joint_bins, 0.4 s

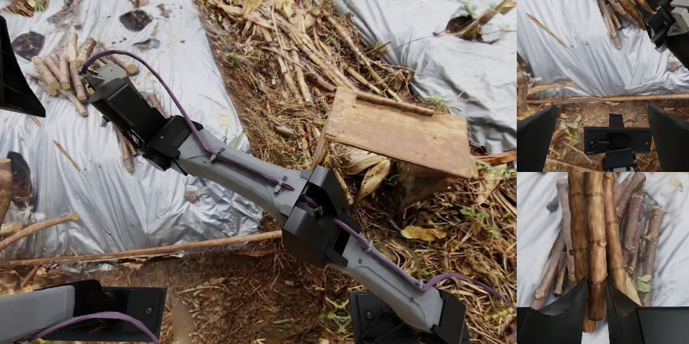R joints 60 157 149 -19 14 6, 387 290 109, 65 63 -42, 70 -71 1, 18. L joints 11 85 111 -87 5 10, 272 359 306, 48 2 -88, 1 -100 -1, 87. Camera 60 2 553, 43 1 -90, 2 -100 0

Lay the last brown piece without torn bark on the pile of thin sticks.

128 128 128 127 128 129 96 128 128 128 128 128 128 255
